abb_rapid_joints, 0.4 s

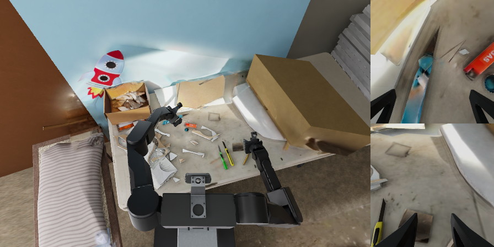R joints -2 41 11 -102 -40 -3 39, 449 -321 108, 79 18 -58, 22 -98 0, 41. L joints 67 -15 -88 31 67 -31 -36, 638 127 51, 31 -36 -88, -77 -64 -1, 91. Camera -110 25 1355, 47 3 -88, 2 -100 -2
T_ROB_R: MoveAbsJ [-1.6,40.8,10.6,-102.0,-40.2,-3.5,39.5], vmax, fine, tool0;
T_ROB_R: g_MoveTo 41.1;
T_ROB_L: MoveAbsJ [66.8,-15.4,-87.9,31.3,67.5,-31.1,-36.2], vmax, fine, tool0;
T_ROB_L: g_MoveTo 91.2;

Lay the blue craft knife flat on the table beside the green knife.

T_ROB_R: g_MoveTo 41.9;
T_ROB_L: MoveAbsJ [65.4,-12.9,-88.9,25.4,66.3,-33.7,-33.5], vmax, fine, tool0;
T_ROB_L: g_MoveTo 92.0;
